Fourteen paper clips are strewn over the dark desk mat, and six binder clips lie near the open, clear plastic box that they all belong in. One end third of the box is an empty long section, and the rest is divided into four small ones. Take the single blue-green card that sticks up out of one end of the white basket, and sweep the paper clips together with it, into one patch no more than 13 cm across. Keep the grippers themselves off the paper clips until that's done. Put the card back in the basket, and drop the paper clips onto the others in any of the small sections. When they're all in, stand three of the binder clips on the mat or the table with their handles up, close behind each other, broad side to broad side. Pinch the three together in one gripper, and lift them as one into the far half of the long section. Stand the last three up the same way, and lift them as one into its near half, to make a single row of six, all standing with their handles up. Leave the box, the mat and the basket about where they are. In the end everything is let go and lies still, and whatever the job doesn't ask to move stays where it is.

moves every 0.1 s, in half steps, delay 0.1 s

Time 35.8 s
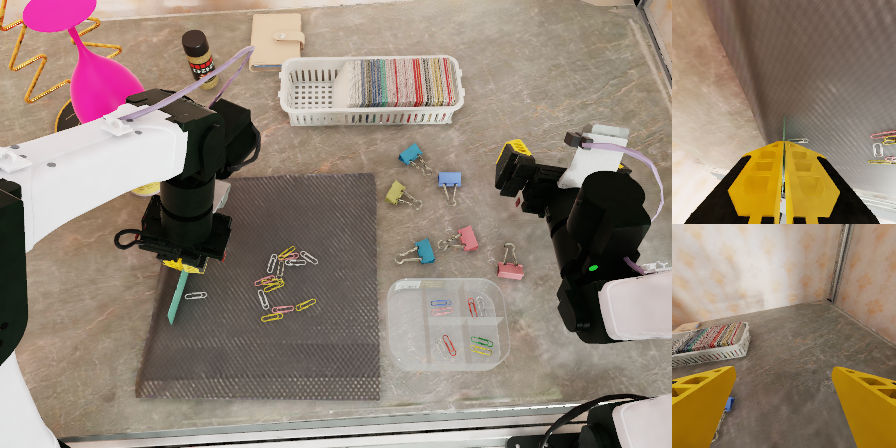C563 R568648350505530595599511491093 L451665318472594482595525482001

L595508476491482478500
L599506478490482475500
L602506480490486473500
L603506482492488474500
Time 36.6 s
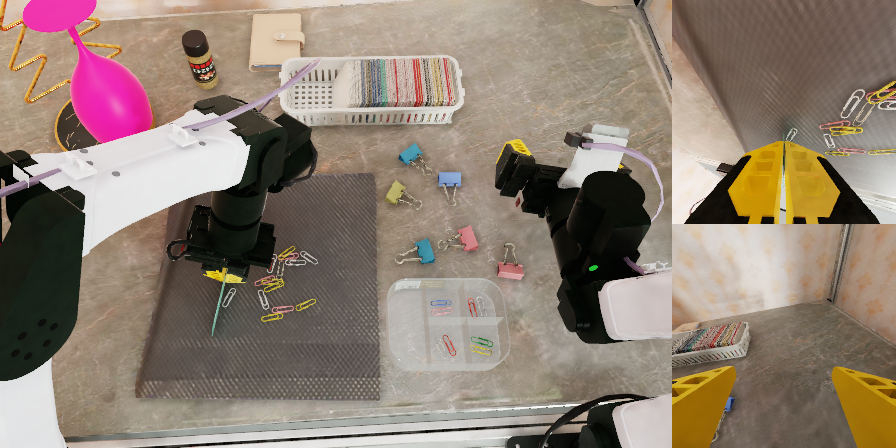C563 R568648350505530595599511491093 L465665314471593478595527486001

L579490491494494475500
L560464495496492476500
L539438503496492480500
L519396511508498477500
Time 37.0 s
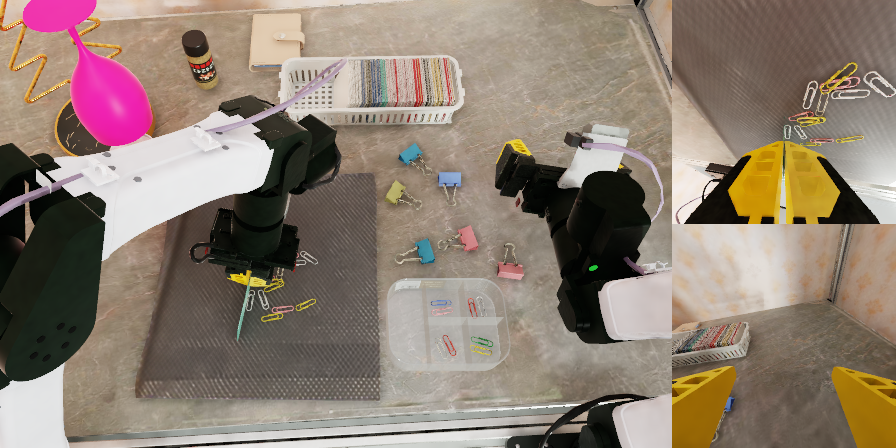C563 R568648350505530595599511491093 L472664313477595477597520486001

L505360513518506475500
L499332517529512472500
L500312529539516465500
L499358522528512473500
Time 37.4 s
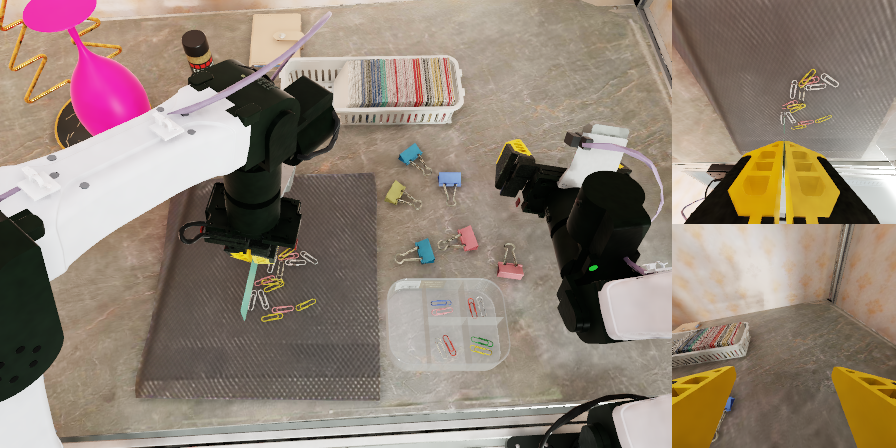C563 R568648350505530595599511491093 L475649316487598488598511484001

L491414509514508484500
L487462499503504495500
L490476498
L491476500
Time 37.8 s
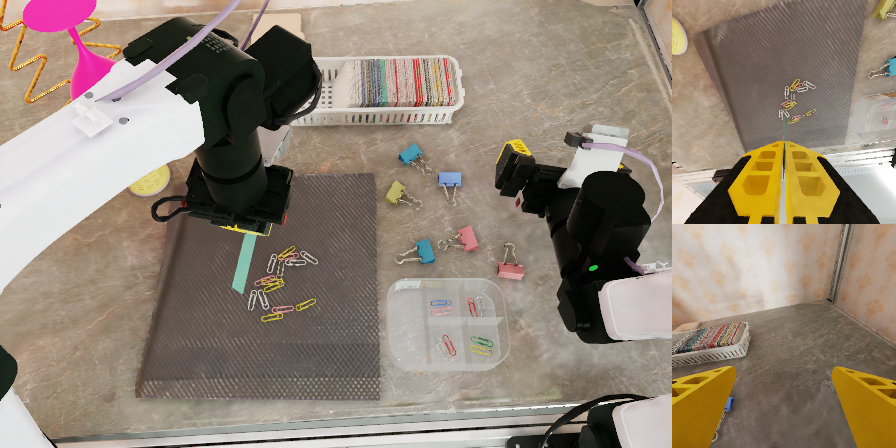C563 R568648350505530595599511491093 L476638318494600497598505480001

L491476500
L495476502
L500478500503500495500
L504480500503500495500
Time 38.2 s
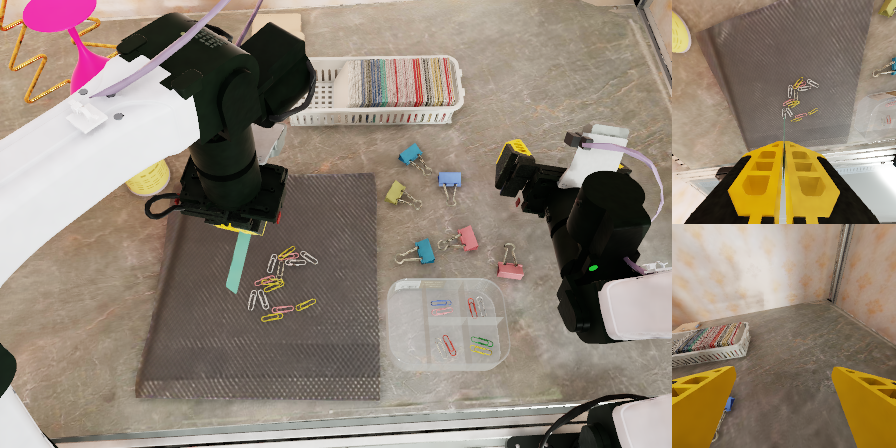C563 R568648350505530595599511491093 L474636318493600496598506480001

L503486499
L503492499
hold
hold
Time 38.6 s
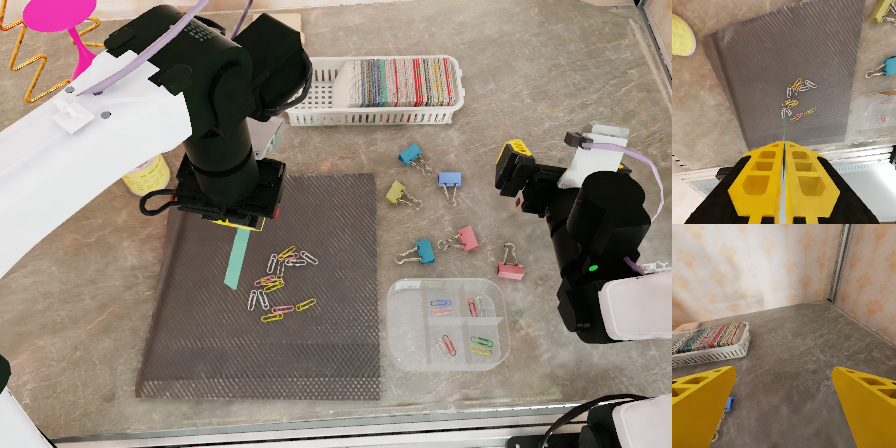C563 R568648350505530595599511491093 L474635318495600497598505480001

hold
hold
L505500536524498496500
L510500569545494493500
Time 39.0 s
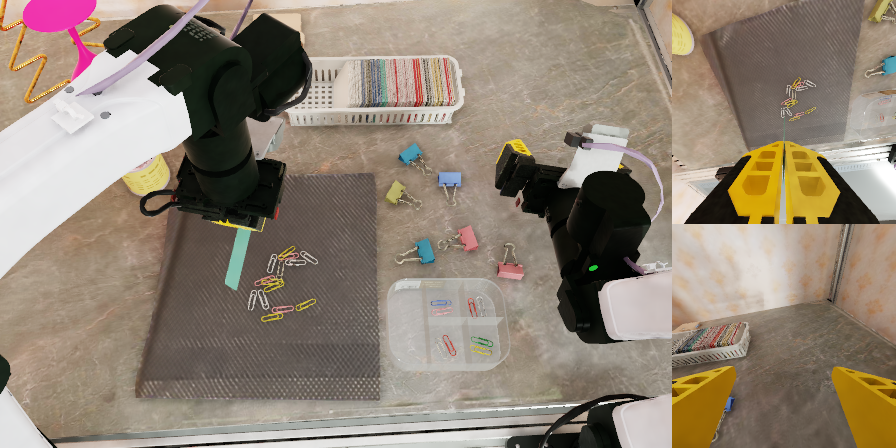C563 R568648350505530595599511491093 L474634318495600497598504480001

L514498602568492488500
L513500623580488489500
L514494639589484489500
L518486650593480486500
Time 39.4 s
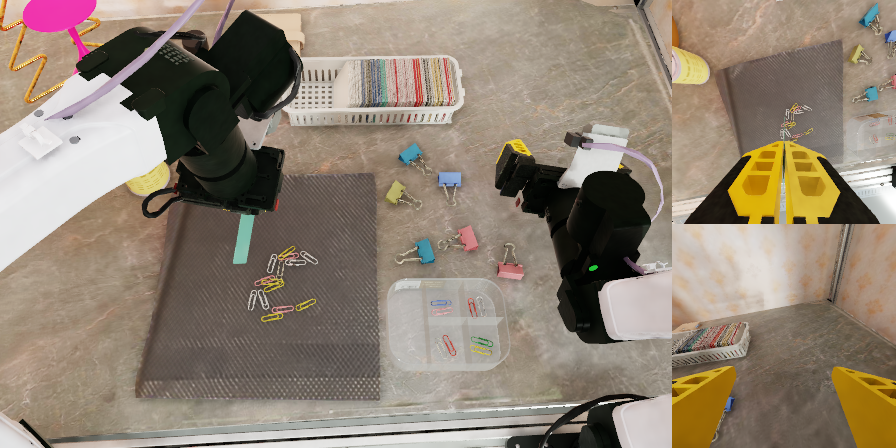C563 R568648350505530595599511491093 L475634328501597526598503483001

L518476645594480484500
L516468640594480484500
L512462634592482484500
L512454629593482482500
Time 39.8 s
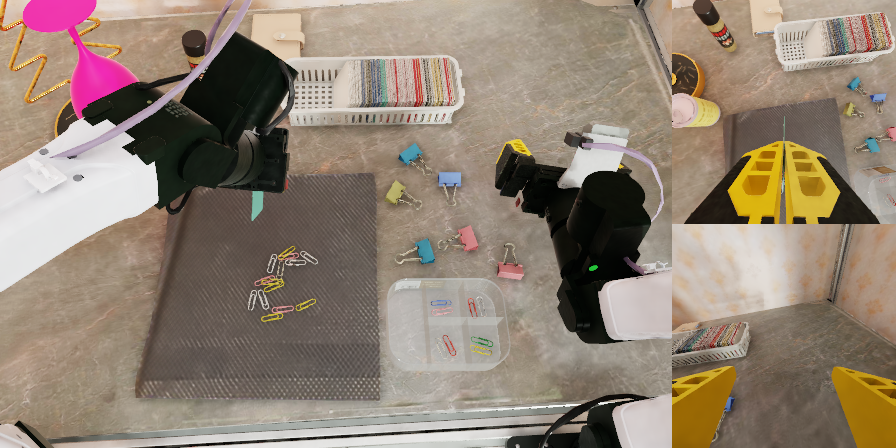C563 R568648350505530595599511491093 L477636343504582558599503490001

L508456623590482483500
L504456613589484485500
L503462612582482486500
L500476613573482490500
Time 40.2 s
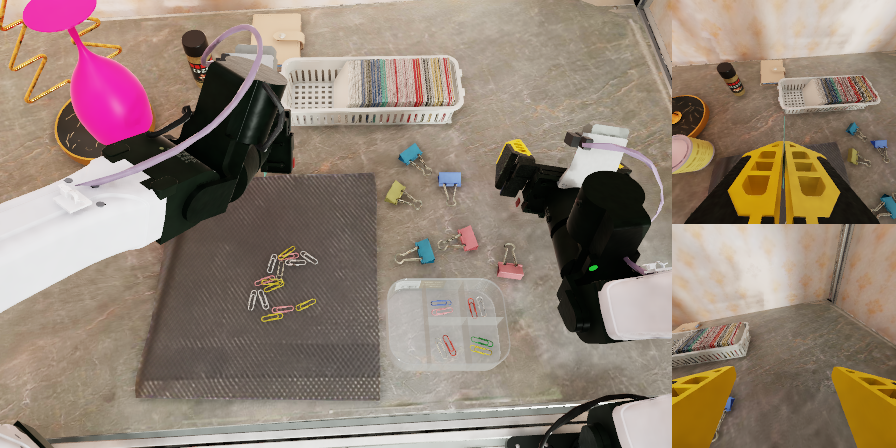C563 R568648350505530595599511491093 L478634355506560580600500493001

L495508608557482496500
L491534595543482503500
L488526563530486501500
L491506538525488499500
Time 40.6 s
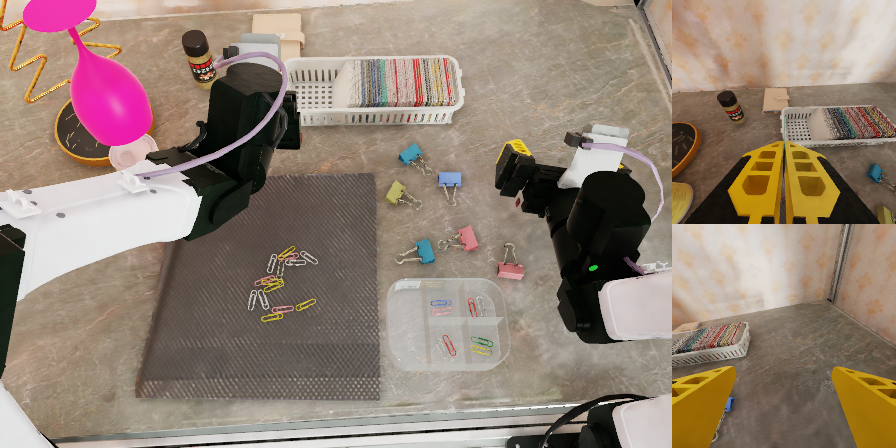C563 R568648350505530595599511491093 L478640369501543590600501498001

L496478522522490495500
L497478516520492494500
L496486514515492496500
L497490512515492496500
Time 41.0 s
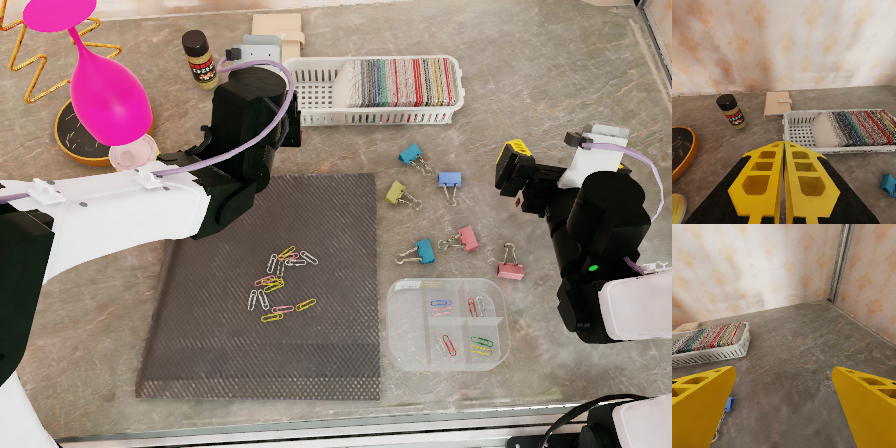C563 R568648350505530595599511491093 L477640372500539592600502499001

L497494512512492497500
L498498508508496497500
L500500504506498496500
L502496501
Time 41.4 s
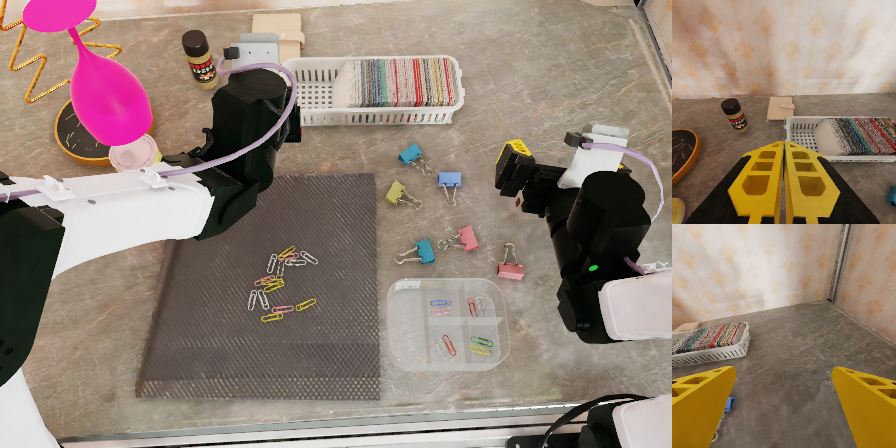C563 R568648350505530595599511491093 L477639373497535594600501503001

hold
L502508496
L502512496
L502512496
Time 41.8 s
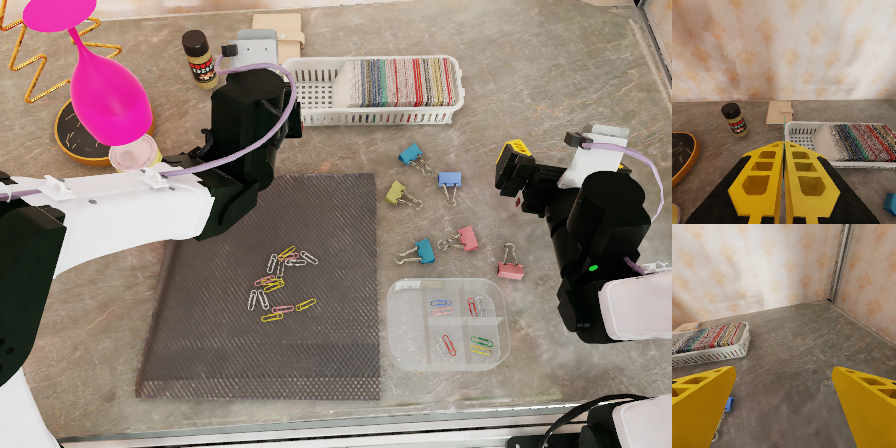C563 R568648350505530595599511491093 L477637374497532595600499503001

L502508496
L502504496
hold
hold
